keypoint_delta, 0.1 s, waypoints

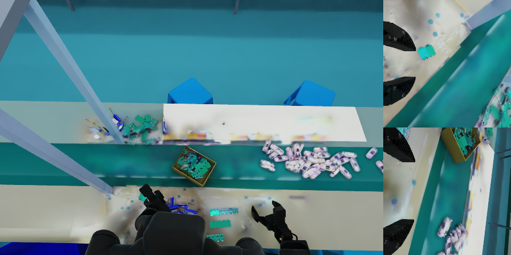R 389 1311 188, -18 65 74, 97 0 24, 105. L -213 1363 227, -34 87 36, 73 0 69, 52. Camera 1457, 1 90 44, 100 -1 0

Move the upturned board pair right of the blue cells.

R501500500500500500500500500 L465518523467500491494500458
